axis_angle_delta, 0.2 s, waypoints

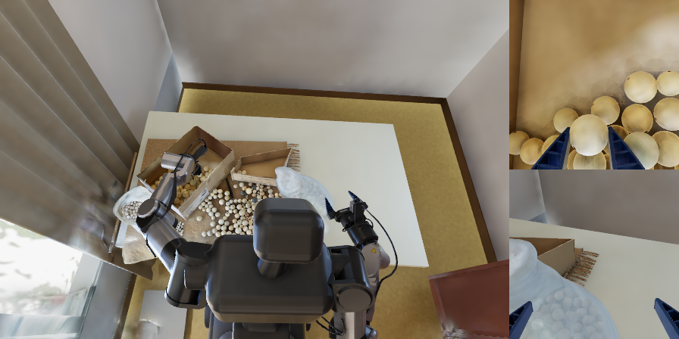R 334 -305 236, 92 29 -28, 31 -95 2, 101. L 552 354 67, 45 -2 -89, -54 -80 -25, 29. Camera -102 42 1315, 46 0 -89, 2 -100 1

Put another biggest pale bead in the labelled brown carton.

left position: 0.0 0.0 0.0; rotation: -0.26 0.11 0.96 0.1; gripper: 2.4
